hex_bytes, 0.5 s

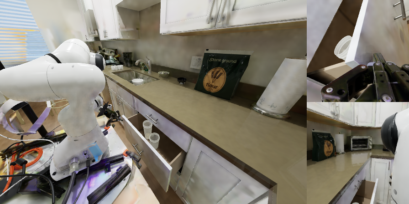R -293 595 679, 89 30 -34, -45 64 -62, 2. Camera 855, 0 51 86, 100 0 0

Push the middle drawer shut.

65A5C89C09907A0935FA4
